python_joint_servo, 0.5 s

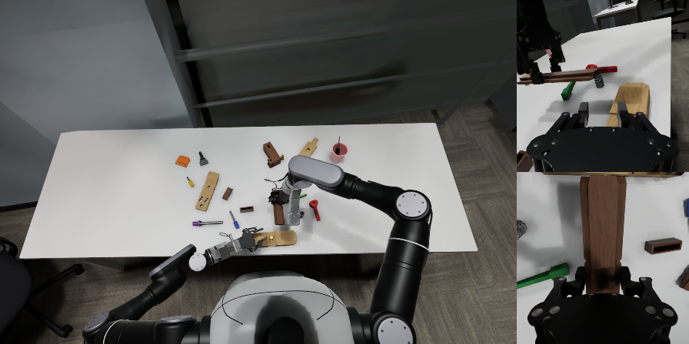R joints 97 26 -113 -83 -6 -34 51, 436 -43 93, -1 25 -97, -1 97 25, 37. L joints -6 60 54 -111 -21 -16 -14, 312 29 76, 38 -90 -21, -91 -33 -24, 31. Camera 59 29 1159, 43 0 -90, -5 -100 -2
right.servo_j([1.686, 0.453, -1.970, -1.452, -0.112, -0.592, 0.885])
right.gripper.move(0.037)
left.servo_j([-0.110, 1.044, 0.945, -1.930, -0.373, -0.273, -0.237])
left.gripper.move(0.031)

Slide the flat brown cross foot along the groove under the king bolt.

right.servo_j([1.663, 0.751, -1.884, -1.514, -0.231, -0.796, 0.572])
right.gripper.move(0.000)
left.servo_j([-0.200, 0.992, 0.914, -1.803, -0.137, -0.441, -0.218])
left.gripper.move(0.049)
